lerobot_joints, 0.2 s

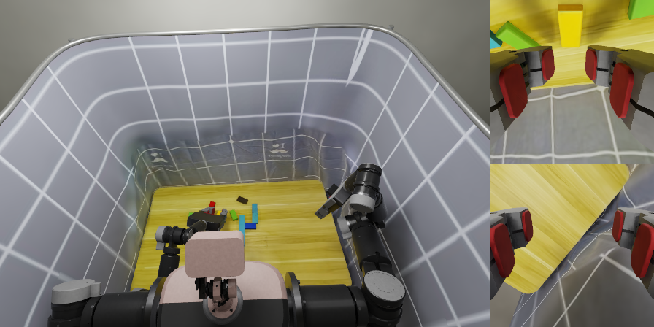R joints -27 78 -117 122 58 -148 -157, 421 -411 269, 30 -1 -95, 63 -75 21, 105. L joints 59 113 95 80 15 -71 5, 531 85 50, 65 -16 -74, 26 96 2, 45. Camera -125 -63 1226, 64 0 -77, -3 -100 -2
{"right_j1.pos": -27.1, "right_j2.pos": 77.8, "right_j3.pos": -117.5, "right_j4.pos": 122.1, "right_j5.pos": 58.1, "right_j6.pos": -147.9, "right_j7.pos": -157.2, "right_grip.pos": 99, "left_j1.pos": 58.8, "left_j2.pos": 113.2, "left_j3.pos": 94.8, "left_j4.pos": 79.6, "left_j5.pos": 14.9, "left_j6.pos": -70.7, "left_j7.pos": 4.7, "left_grip.pos": 43}

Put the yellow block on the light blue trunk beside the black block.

{"right_j1.pos": -27.1, "right_j2.pos": 77.8, "right_j3.pos": -117.5, "right_j4.pos": 122.1, "right_j5.pos": 58.1, "right_j6.pos": -147.9, "right_j7.pos": -157.2, "right_grip.pos": 100, "left_j1.pos": 59.5, "left_j2.pos": 112.9, "left_j3.pos": 94.8, "left_j4.pos": 78.7, "left_j5.pos": 14.7, "left_j6.pos": -69.0, "left_j7.pos": 4.7, "left_grip.pos": 43}
